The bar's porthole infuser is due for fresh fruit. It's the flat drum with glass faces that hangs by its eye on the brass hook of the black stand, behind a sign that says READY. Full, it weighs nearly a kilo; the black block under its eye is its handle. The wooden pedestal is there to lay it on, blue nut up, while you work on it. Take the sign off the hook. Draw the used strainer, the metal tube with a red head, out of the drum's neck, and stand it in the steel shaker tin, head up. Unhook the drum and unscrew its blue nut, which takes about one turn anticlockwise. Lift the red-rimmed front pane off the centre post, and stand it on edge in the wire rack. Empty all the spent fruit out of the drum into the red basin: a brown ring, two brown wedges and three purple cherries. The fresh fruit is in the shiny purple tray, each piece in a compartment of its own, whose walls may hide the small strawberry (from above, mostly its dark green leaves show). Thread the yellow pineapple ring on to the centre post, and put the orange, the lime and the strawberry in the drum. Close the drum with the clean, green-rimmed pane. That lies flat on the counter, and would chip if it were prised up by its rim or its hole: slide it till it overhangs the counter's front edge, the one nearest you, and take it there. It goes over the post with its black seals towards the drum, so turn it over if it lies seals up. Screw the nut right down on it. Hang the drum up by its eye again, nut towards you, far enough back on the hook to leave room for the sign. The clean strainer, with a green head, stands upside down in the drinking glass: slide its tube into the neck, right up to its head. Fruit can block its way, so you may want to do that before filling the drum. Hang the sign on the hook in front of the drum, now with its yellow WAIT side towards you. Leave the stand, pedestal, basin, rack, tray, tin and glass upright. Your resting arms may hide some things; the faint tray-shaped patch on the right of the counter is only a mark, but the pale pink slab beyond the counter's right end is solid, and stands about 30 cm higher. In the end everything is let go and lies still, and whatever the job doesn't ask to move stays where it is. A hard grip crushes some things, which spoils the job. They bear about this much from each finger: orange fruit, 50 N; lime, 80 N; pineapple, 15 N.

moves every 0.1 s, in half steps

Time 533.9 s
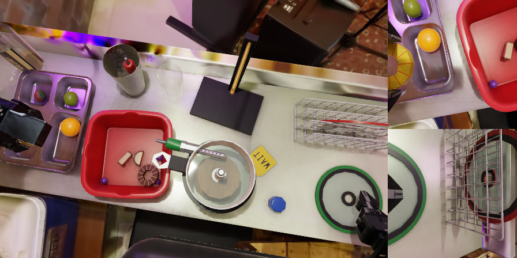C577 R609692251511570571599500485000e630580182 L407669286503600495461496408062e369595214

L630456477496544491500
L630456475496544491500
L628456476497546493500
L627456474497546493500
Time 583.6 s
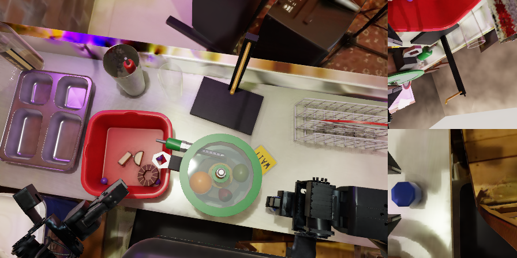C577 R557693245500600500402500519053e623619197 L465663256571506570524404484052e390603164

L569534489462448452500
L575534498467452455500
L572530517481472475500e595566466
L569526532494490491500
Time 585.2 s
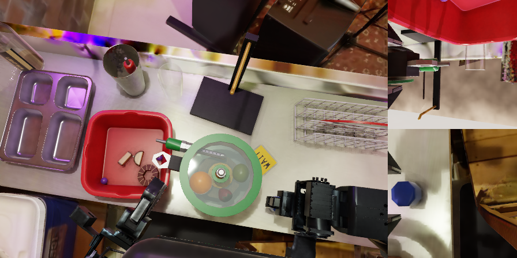C577 R557693245500600500402500519053e623620197 L483671259552506585502400506052e412620155

R502536512500504500500 L520504529501502496500
R501542506 L528504541503504495500
R500542500 L531504547503502493500e501556538
R499538496 L527500546e499548539
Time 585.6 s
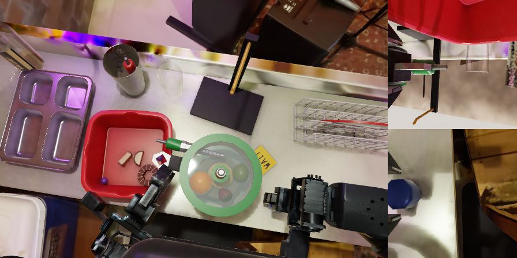C577 R558701247500600501402500521053e621623197 L488672267553504585498400506052e413629160

R497534496 L525498536
R497518496498498500460 L515496524509502494494
R499506496498498500460 L509496513517500491494
R500502500500500500460 L505502505509500494460
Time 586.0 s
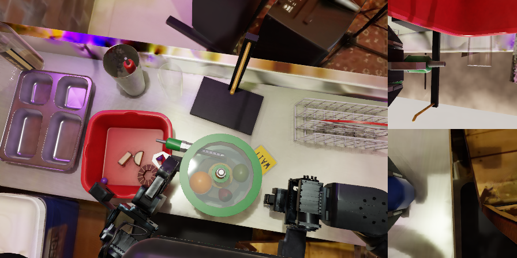C577 R558704247500600500402500520040e620625197 L490672271553496584494400499045e414634165

R500500500500500500460 L502502502502500498460e494506509
R500500500500500500460 L500500500500500500460e491502508
R500500500500500500460 L502500500500500500460
L502500500500500500460
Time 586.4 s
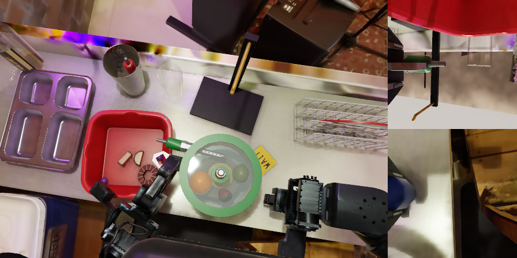C577 R558704247500600500402500520040e620624197 L491672271553495585494400498043e414635166

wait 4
R500480500 L500498500498500502490
R500458500 L500498500499500504490
R503418506502496500490 L500498500499500504490
R503388506 L498496500499500504490e485496507
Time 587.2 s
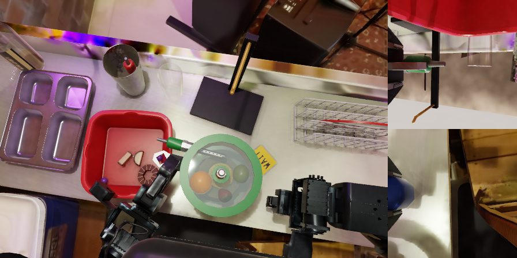C577 R557693245500600498402500519040e622621199 L491672272553498585497400500042e413634165

R497370515504470499490 L498496498499500506490e481496508
R491366516504444499490 L500496498499500506490
R477370531508436500490
R466378535509436502490
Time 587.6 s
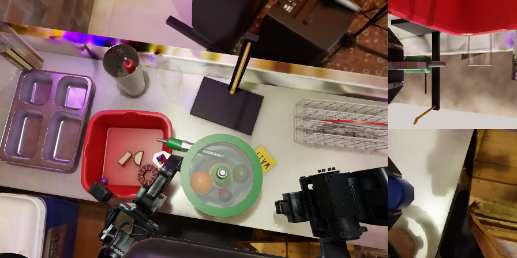C577 R554667246501600497402500481040e622616210 L491671271554500584500400500042e411634166

R437400543509442504490
R418418550508450500490
R403428555508454499490
R389436560508458499490 Le489500508
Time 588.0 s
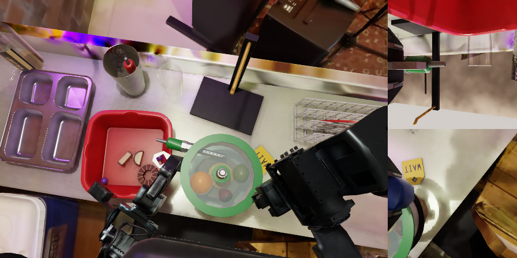C577 R536651254499600498415499448040e612609238 L491671271553500585500400500042e411634166

R384442555506460499490 Le489502508
R385446550506460499490e385434622
R414458539504470499490
R440470528504480499490
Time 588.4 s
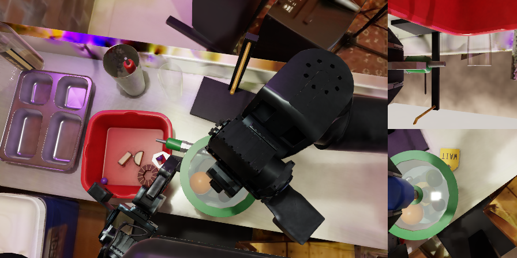C577 R516642262500600500429500429040e594600259 L491671271553500585500400500042e410634167

R472486513502490500490
R491494504e494476509
Re503478504
R503498506
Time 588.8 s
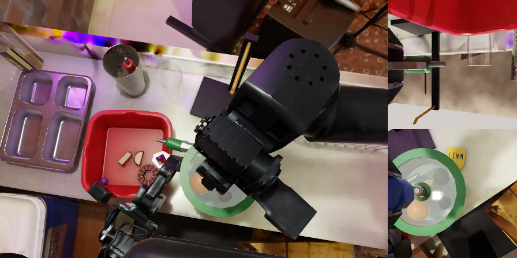C577 R514641263500600500431500427040e590596262 L491671271553500585500400500042e410634167

hold
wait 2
R503516504
R503532504
R504546499e506502497
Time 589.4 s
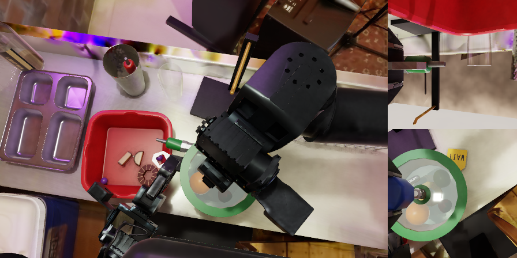C577 R514645264500600501431500427040e590598261 L491671271553500585500400500042e410634167

R504550499e507496497
R509540504
R504534501
R499528496498486500490e493488505
